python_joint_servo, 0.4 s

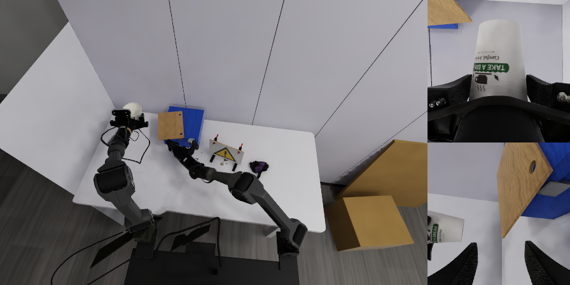R joints 60 145 -105 32 -29 48, 387 261 129, 68 70 -20, 1 -29 -96, 48. L joints 24 92 -53 56 -25 -46, 455 432 253, 93 7 -37, -7 100 2, 76. Camera -171 22 1090, 52 2 -85, 8 -100 2
right.servo_j([1.041, 2.524, -1.830, 0.566, -0.499, 0.840])
right.gripper.move(0.048)
left.servo_j([0.420, 1.612, -0.930, 0.981, -0.430, -0.807])
left.gripper.move(0.076)

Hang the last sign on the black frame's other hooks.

right.servo_j([1.071, 2.787, -2.085, 0.527, -0.730, 1.096])
right.gripper.move(0.050)
left.servo_j([0.419, 1.623, -0.939, 0.971, -0.454, -0.813])
left.gripper.move(0.074)
